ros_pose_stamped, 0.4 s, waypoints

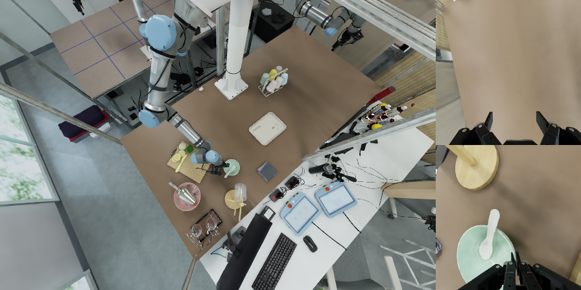R 590 -613 45, 23 19 -95, -74 -60 -30, 6. L 447 815 275, -3 15 -99, -20 -97 -14, 88. Camera 701 -768 1222, -23 19 -95, 64 77 0
right_pose: {position: {x: 0.5904, y: -0.6134, z: 0.0455}, orientation: {x: -0.892, y: 0.427, z: -0.066, w: 0.136}}
right_gripper: {position: 0.0057}
left_pose: {position: {x: 0.4469, y: 0.8151, z: 0.2753}, orientation: {x: -0.992, y: 0.098, z: 0.023, w: 0.075}}
left_gripper: {position: 0.0882}

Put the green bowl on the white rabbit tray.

right_pose: {position: {x: 0.5896, y: -0.6138, z: 0.0739}, orientation: {x: -0.892, y: 0.426, z: -0.066, w: 0.135}}
right_gripper: {position: 0.0000}
